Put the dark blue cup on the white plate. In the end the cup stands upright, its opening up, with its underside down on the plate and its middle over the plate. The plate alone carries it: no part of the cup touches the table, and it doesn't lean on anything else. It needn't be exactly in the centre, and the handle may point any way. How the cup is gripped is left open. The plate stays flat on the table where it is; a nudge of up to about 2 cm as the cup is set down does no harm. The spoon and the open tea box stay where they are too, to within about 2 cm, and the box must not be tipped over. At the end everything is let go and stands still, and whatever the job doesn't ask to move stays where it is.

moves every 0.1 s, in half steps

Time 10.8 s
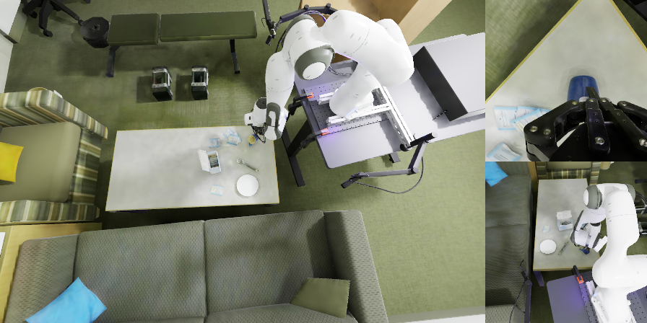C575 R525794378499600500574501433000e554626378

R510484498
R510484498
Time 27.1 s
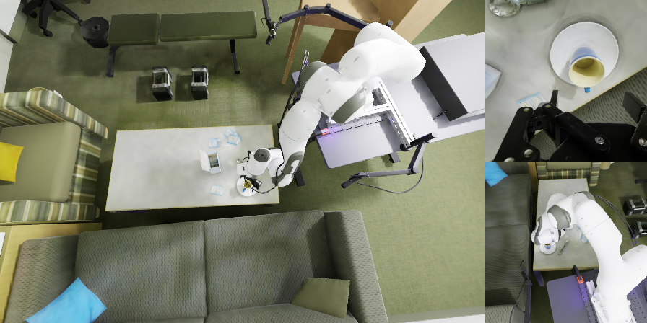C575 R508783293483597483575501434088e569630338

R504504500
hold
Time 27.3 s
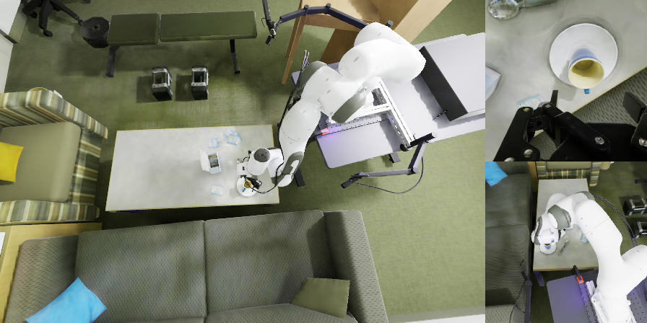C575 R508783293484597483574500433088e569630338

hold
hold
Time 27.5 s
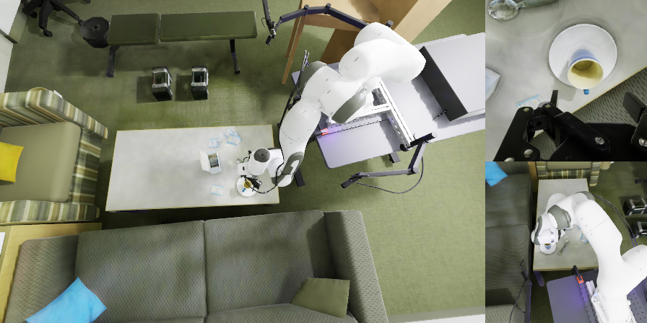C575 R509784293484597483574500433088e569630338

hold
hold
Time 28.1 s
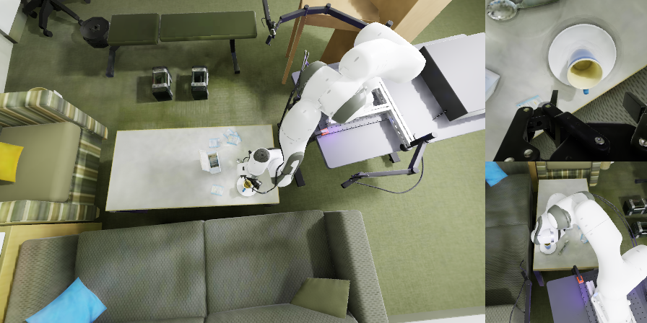C575 R509783293485597483574500432088e570630338

hold
hold
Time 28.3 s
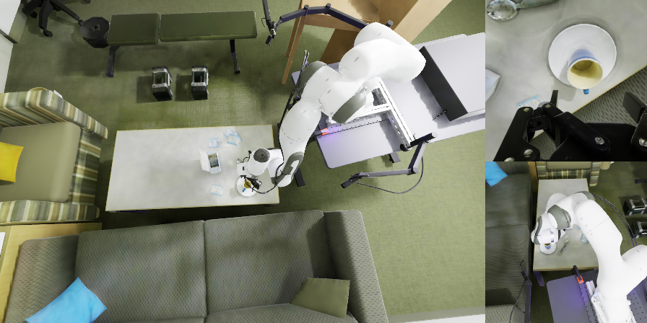C575 R509783293485597483574500432088e570630338

hold
hold
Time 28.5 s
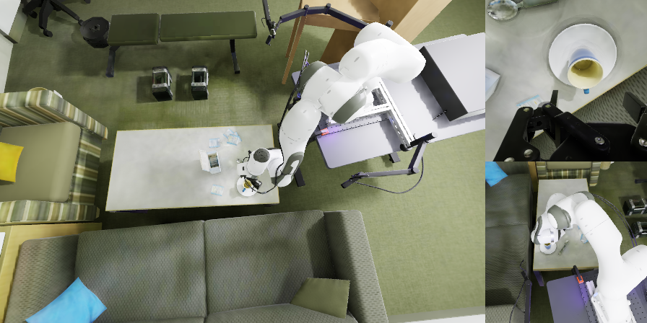C575 R508783293485597483574500432088e570630338

hold
hold
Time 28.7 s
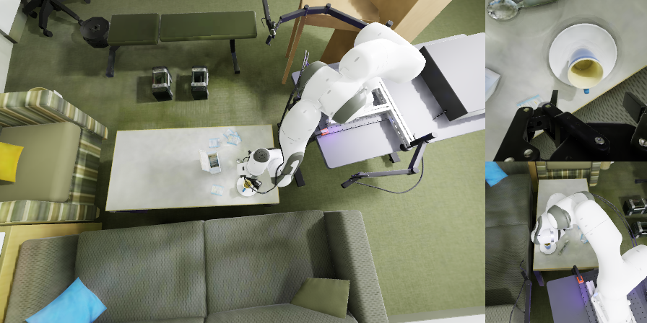C575 R508783293485597483574500432088e570630338

hold
hold
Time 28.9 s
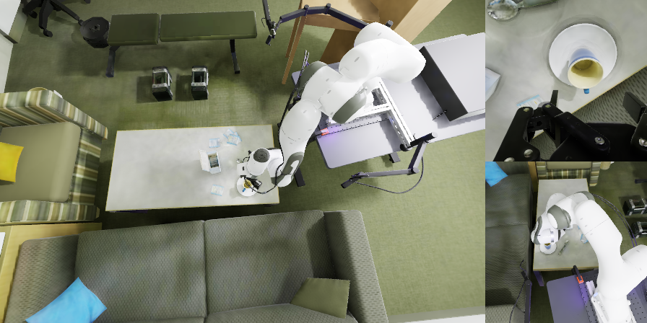C575 R508783293485597483574500432088e570630338

done
